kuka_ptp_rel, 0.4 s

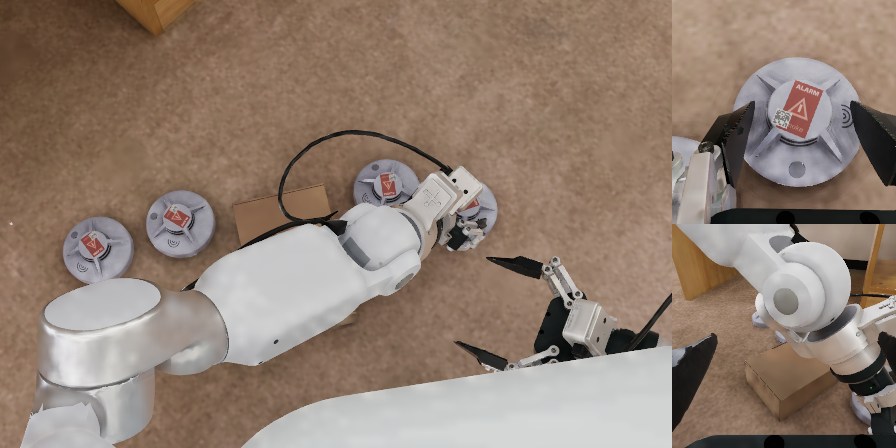R joints -89 33 6 99 31 36 -25, 276 -136 281, 54 82 -18, 84 -55 0, 98. L joints 17 -87 69 -50 -58 14 -7, 455 -206 43, 33 -53 -79, -85 -53 0, 65. Camera 102 37 1192, 30 -5 -95, -16 -99 0

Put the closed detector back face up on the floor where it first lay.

R: PTP_REL {A1 -0.62, A2 0.87, A3 1.42, A4 -0.05, A5 -0.20, A6 -0.55, A7 -1.33}
R: GRIP(98.2)
L: PTP_REL {A1 -0.28, A2 10.36, A3 -3.94, A4 -18.42, A5 1.11, A6 6.78, A7 -5.51}
L: GRIP(65.7)
